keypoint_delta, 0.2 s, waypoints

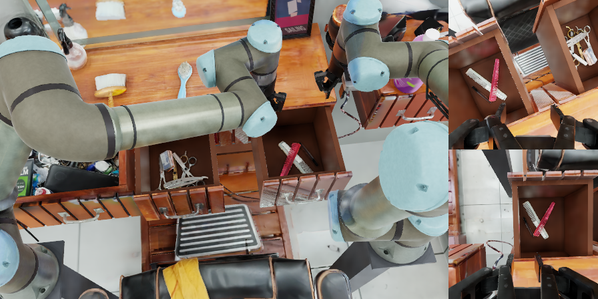R 280 1002 669, 0 100 0, -100 0 -8, 35. L 72 1047 643, -1 100 -1, -96 0 29, 69. Camera 1334, -2 89 45, 100 2 0

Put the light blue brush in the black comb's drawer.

R372517535505499501496500497 L368495526491500490514499512
